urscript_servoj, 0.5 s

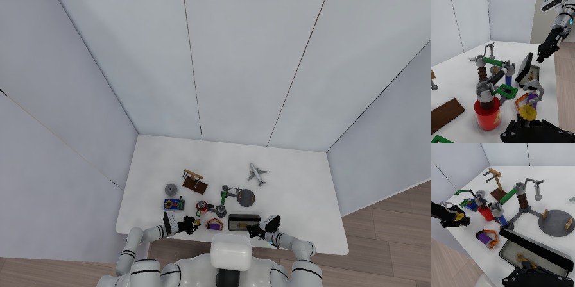R joints -25 107 -104 -111 -119 -64 142, 211 -128 75, 34 58 -74, 56 -76 -33, 0. L joints 10 -99 109 77 78 57 -75, 232 127 67, 29 -78 -56, -94 -34 -1, 14. Camera 27 21 1349, 46 1 -89, 1 -100 -1
servoj([-0.4398, 1.8726, -1.8153, -1.9426, -2.0818, -1.1085, 2.4762]) # right
rq_move(255) # right
servoj([0.1801, -1.7353, 1.8997, 1.3462, 1.3527, 0.9974, -1.3044]) # left
rq_move(196) # left

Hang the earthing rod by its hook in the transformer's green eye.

servoj([0.1597, -1.7444, 1.8961, 1.3187, 1.3495, 0.9993, -1.2971]) # left
rq_move(255) # left
